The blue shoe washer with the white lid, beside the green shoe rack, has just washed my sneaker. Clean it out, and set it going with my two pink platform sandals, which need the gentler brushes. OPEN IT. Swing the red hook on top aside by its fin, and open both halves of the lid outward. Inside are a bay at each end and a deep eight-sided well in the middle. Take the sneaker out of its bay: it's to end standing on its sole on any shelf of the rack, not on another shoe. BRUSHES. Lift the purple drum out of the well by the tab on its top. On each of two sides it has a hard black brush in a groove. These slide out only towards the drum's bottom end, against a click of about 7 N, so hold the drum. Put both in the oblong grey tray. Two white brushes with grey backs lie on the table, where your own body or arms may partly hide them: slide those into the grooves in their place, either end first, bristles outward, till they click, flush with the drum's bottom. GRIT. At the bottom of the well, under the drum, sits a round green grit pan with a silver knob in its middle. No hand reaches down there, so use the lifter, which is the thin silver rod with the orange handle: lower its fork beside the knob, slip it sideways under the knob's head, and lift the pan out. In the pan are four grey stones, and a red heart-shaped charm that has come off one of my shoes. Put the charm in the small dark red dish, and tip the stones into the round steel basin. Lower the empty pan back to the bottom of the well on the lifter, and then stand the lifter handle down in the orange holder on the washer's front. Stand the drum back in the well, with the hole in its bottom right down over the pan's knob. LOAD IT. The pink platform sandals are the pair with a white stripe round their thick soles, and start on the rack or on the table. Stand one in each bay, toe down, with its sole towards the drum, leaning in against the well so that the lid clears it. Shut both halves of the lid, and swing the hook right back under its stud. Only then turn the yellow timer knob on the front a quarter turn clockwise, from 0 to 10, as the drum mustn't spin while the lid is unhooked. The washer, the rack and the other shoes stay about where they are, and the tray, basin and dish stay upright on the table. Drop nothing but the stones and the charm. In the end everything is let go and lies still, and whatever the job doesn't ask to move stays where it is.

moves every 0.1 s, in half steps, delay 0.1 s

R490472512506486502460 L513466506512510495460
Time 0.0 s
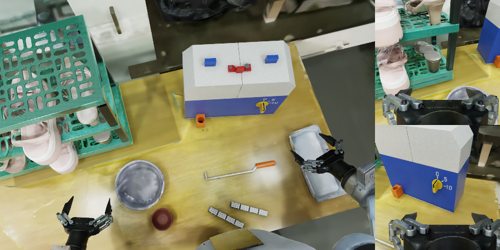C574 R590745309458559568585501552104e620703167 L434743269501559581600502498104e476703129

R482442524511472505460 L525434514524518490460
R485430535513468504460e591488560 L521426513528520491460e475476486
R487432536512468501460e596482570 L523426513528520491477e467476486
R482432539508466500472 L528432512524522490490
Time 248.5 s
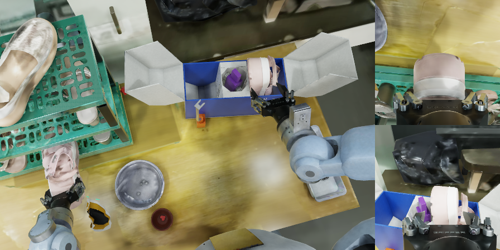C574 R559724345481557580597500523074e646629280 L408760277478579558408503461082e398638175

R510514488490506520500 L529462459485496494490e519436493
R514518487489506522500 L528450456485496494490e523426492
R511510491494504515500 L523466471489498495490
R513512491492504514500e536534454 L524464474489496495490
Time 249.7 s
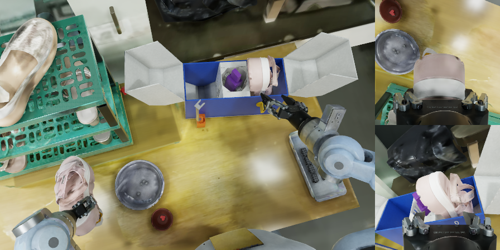C574 R565731341465559573590543509074e666660242 L430736259495596527417511445082e407619167

R514510494491506522500 L542444519494492484490
R512512493494504515500 L526462518498496491490
R514512494494506515500 L528464517497494489490
R515514490492508521500e495528446 L542456514493490481490
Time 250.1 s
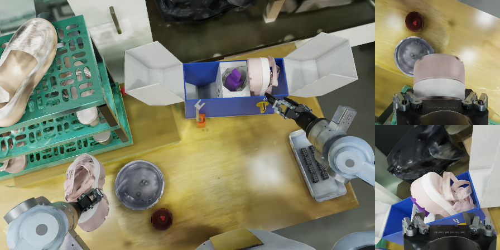C574 R568732340460557572584554504074e666671228 L438727260504598522422517439082e406619168

R520516489491510522500 L545446524493492481490
R515512490494506515500 L526464518497494489490
R513510491494506515500 L527464523499492489490
R515510490492508521500 L539454522496488486490
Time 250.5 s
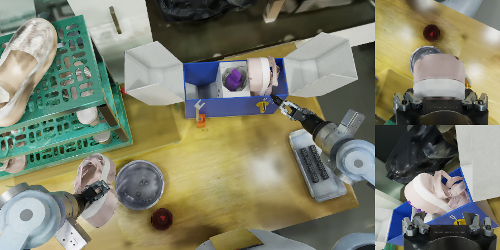C574 R571733339456554572576565497074e665676219 L446719263514597517429522434082e404621171

R522514490491508522500 L543446530496490486490
R517512492494506515500 L529462521497494491490
R519512493494508515500 L528462525498492491490
R519508491494508519500 L536454527496488486490e508460529
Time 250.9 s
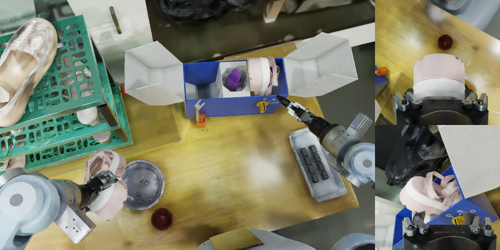C574 R575735338453552572567574491074e662680210 L455710267522596515436526428082e403620177

R528512490496510522500 L538448534496488486490
R521510492495508515500 L523464528498490491490
R523512492495508515500 L525464528498490491490
R525506493496510520500 L536454534497488489490
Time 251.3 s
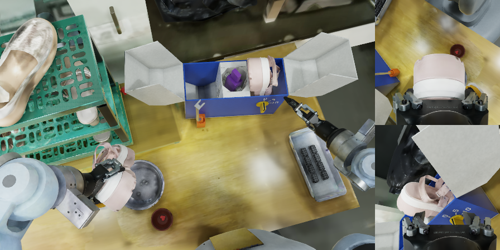C574 R580736337451547574557581486074e660682203 L462702271530594514444529422082e405612182

R534512491493512523500 L538448542497486489490
R523508494495508515500 L526464531498490491490
R526508495498508514500 L524464532500490492490
R527504493498510520500 L535456537499488489490
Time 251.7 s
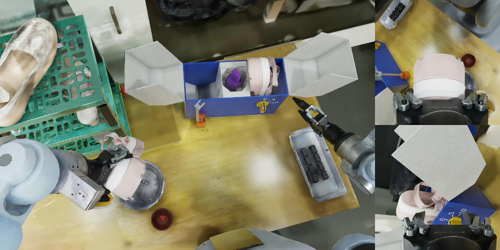C574 R586737336451542576545587480074e657684196 L469694277536592514453531417082e408605188

R537510494496514522500 L539448545499486489490
R524508497497508516500 L526464533498490493490
R530506498500508515500 L525466535498490491490
R540504499501512519500 L534458541497488489490e508484529
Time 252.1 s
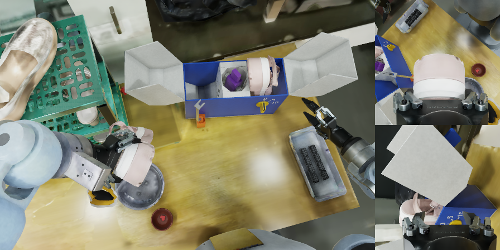C574 R592738335451537579532592477074e653686191 L476686283541590515462531413082e411600193

R549506498500516521500 L538450549499486489490e511482533
R534506498500510515500e480516477 L528464533500490492490
R535504502502510513500 L527466535500492492490
R543498511505514518500 L535460544497488489490
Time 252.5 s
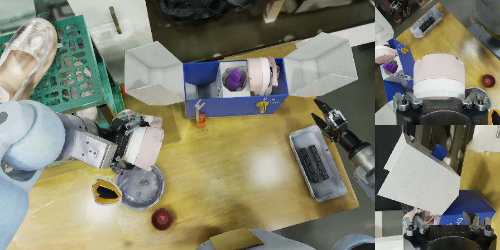C574 R600739335454531583519595476074e650688186 L482678290546587516471532410082e414597198

R551500511502514521500 L538454553497486489490
R534502506502510515500 L526468539500490492490
R537500515502510513500 L525470541500490492490
R545498524503512518500 L536464548497488491490
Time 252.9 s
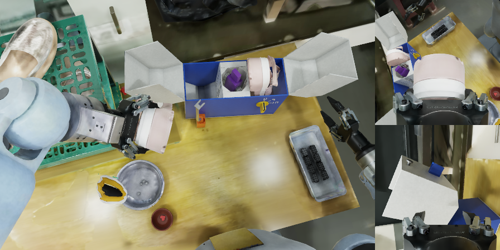C574 R609739338458524588506597476074e647692185 L489671298551584518481531407082e417593204

R556500529504514520500 L539458558498486491490
R538502520504510516500 L527470543500490494490e510494530
R537504523502510515500 L527474543498490491490e507498531
R543500531503514520500 L535468550497488489490
